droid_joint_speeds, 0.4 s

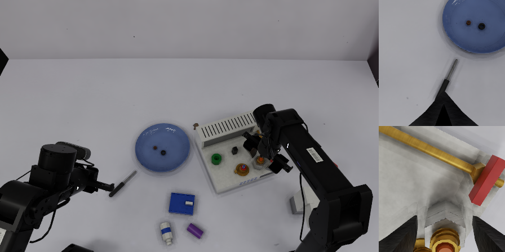R joints 14 101 84 -72 1 60, 315 -221 72, 1 0 -100, -70 -71 -1, 53. L joints -16 54 71 -72 -1 -1, 209 248 220, 56 -14 -82, -25 -97 0, 2. Camera -45 -5 877, 52 2 -85, 2 -100 -1

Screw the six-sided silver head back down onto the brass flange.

[0.00, 0.00, 0.00, 0.00, 0.00, 0.00, 0.39, 0.00, 0.00, 0.00, 0.00, 0.00, 0.00, 0.98]
